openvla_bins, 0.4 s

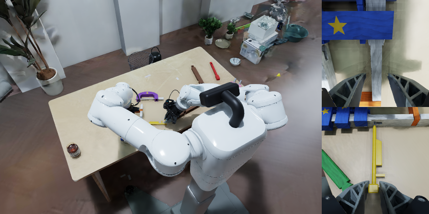R 32 77 1284, -50 54 68, 1 -78 63, 14. L -195 57 1330, -1 50 87, -100 0 -1, 31. Camera 1099, 0 -62 -78

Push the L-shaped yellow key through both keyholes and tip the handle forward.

128 128 128 128 128 128 0 128 128 128 130 128 128 0
